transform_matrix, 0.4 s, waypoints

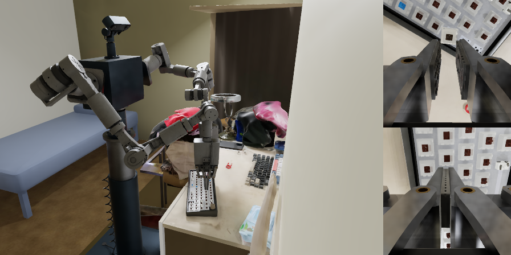R 473 -170 43, 1 0 -100, -95 -30 -1, 0. L 454 -40 66, 9 2 -100, -77 64 -5, 14. Camera 745 -1084 639, -32 88 -34, 94 34 0
right matrix: 0.302 -0.953 0.012 0.473 -0.953 -0.302 0.004 -0.170 0.000 -0.012 -1.000 0.043; gripper: 0.000
left matrix: -0.635 -0.768 0.088 0.454 -0.769 0.639 0.025 -0.040 -0.075 -0.052 -0.996 0.066; gripper: 0.014

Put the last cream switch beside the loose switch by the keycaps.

right matrix: 0.302 -0.953 0.006 0.473 -0.953 -0.303 -0.004 -0.170 0.006 -0.004 -1.000 0.053
left matrix: -0.630 -0.772 0.083 0.465 -0.773 0.634 0.026 -0.014 -0.073 -0.047 -0.996 0.075; gripper: 0.007
